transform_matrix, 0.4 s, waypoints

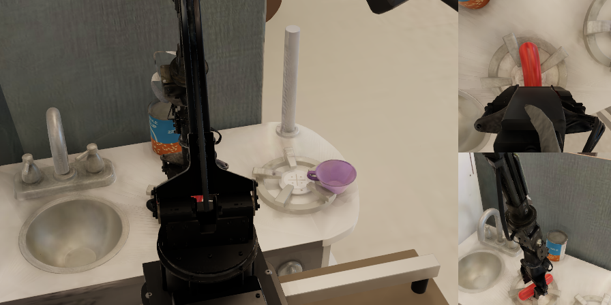R 284 -39 49, 5 -3 -100, -45 -89 0, 47. Camera -502 96 769, 75 -18 -63, -23 -97 0
matrix: 0.889 -0.455 0.055 0.284 -0.454 -0.891 -0.029 -0.039 0.062 0.001 -0.998 0.049; gripper: 0.047

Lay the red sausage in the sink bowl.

matrix: 0.897 -0.437 0.065 0.289 -0.436 -0.899 -0.034 -0.041 0.073 0.002 -0.997 0.035; gripper: 0.016
